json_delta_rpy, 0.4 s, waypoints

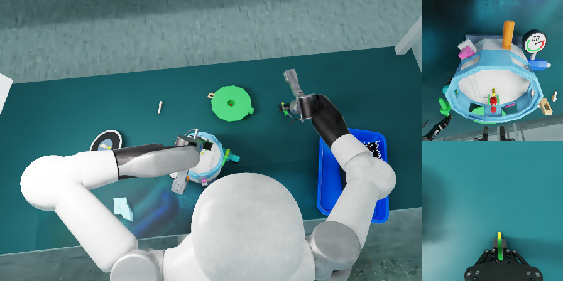R 617 -309 16, 48 8 -88, 16 -99 0, 7. L 417 56 199, 44 -21 -87, 44 90 0, 21. Camera 8 51 1260, 36 -2 -93, -9 -100 -1

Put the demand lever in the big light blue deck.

{"right": {"position": {"x": -18.0, "y": 12.0, "z": 44.4}, "rotation": {"roll": -0.1, "pitch": -0.1, "yaw": 5.1}, "grip": 0.00}, "left": {"position": {"x": 0.1, "y": 0.1, "z": 0.0}, "rotation": {"roll": 0.0, "pitch": 0.1, "yaw": -0.1}, "grip": 0.31}}
